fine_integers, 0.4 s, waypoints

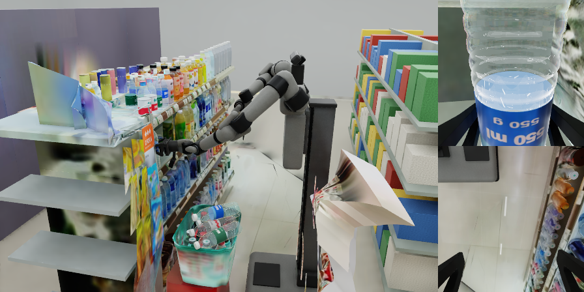R 294 -179 82, -3 1 -100, 100 0 -3, 89. L 677 113 114, 100 1 -9, -1 100 1, 59. Camera 97 1851 779, 13 -93 -34, -99 -14 0
29362,-17879,8214,-22034,-21970,267,8936,67680,11280,11447,-58,16641,147,5915

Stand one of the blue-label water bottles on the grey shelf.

29362,-17879,8214,-22034,-21970,267,8913,67963,11062,11669,-123,16484,100,1868
